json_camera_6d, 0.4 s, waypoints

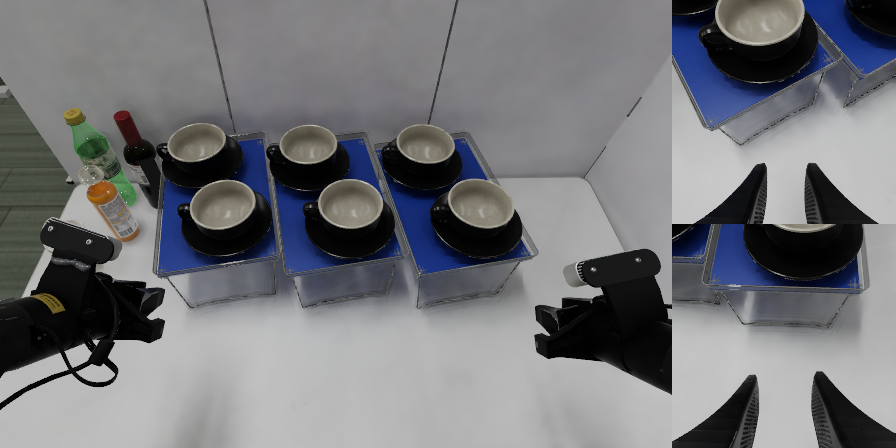R 270 106 521, -17 -7 98, 97 -18 16, 29. L -231 85 519, 25 -4 97, 93 28 -23, 21. Camera 732, 0 -61 -79
{"right": {"position": [0.270, 0.106, 0.521], "rotation": [-0.166, -0.981, -0.103, 0.971, -0.181, 0.156], "gripper": 0.029}, "left": {"position": [-0.231, 0.085, 0.519], "rotation": [0.265, -0.958, -0.111, 0.931, 0.284, -0.232], "gripper": 0.021}}

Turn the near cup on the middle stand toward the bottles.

{"right": {"position": [0.277, 0.106, 0.514], "rotation": [-0.168, -0.982, -0.086, 0.974, -0.179, 0.140], "gripper": 0.029}, "left": {"position": [-0.252, 0.097, 0.515], "rotation": [0.186, -0.979, -0.083, 0.967, 0.198, -0.162], "gripper": 0.022}}
